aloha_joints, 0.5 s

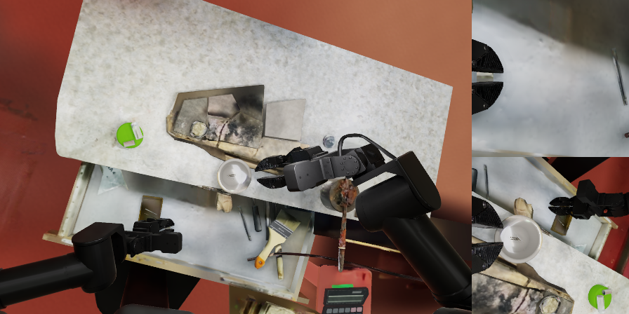R joints -83 -72 91 -121 -25 16 70, 331 -170 113, -22 45 -87, 89 45 0, 17. L joints 7 36 -63 -118 -9 50 -15, 114 -9 -206, 10 -49 -87, -98 -21 0, 11. Camera 297 73 860, 8 -22 -97, 22 -95 23
[0.123, 0.630, -1.103, -2.060, -0.157, 0.865, -0.263, 0.10, -1.447, -1.249, 1.585, -2.116, -0.443, 0.271, 1.223, 0.17]

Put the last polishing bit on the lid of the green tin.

[0.099, 0.691, -1.098, -2.217, -0.160, 0.970, -0.329, 0.04, -1.447, -1.249, 1.585, -2.116, -0.443, 0.271, 1.223, 0.17]
